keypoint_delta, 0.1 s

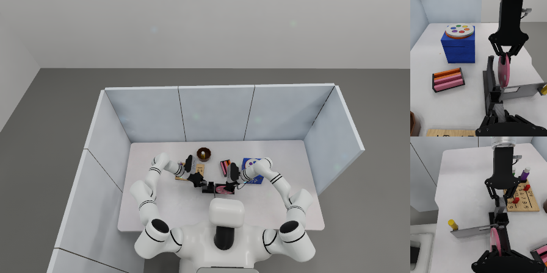R 91 1267 527, -50 86 3, 8 2 100, 6. L -30 1294 567, 65 76 -4, -5 0 -100, 16. Camera 1381, -1 82 57, 100 2 0

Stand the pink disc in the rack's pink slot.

R504444498501500520503499508 L500500500501500516499500484
